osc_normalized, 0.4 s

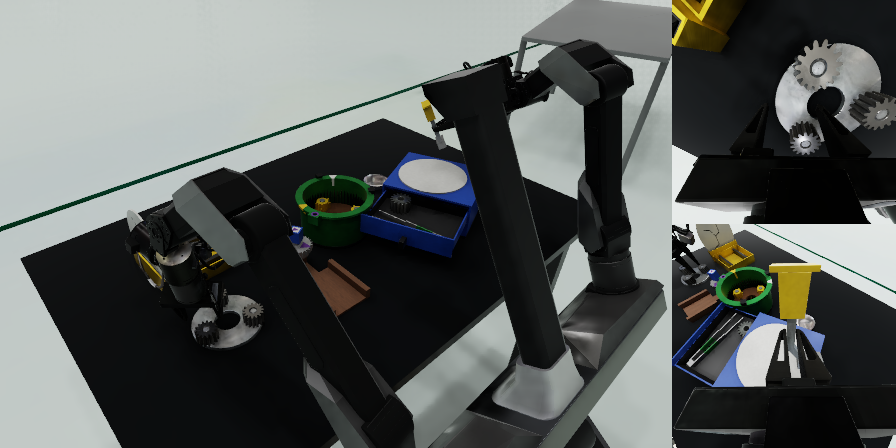R 418 -294 213, 64 65 -42, 71 -70 0, 10. L 424 374 25, 16 -14 -98, -66 -75 0, 60. Camera -218 593 694, 61 -53 -59, -66 -75 0

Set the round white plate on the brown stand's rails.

[0.000, 0.000, 0.000, 0.000, 0.000, 0.000, 1.00, 0.003, 0.001, -0.064, 0.000, 0.000, 0.000, -0.20]
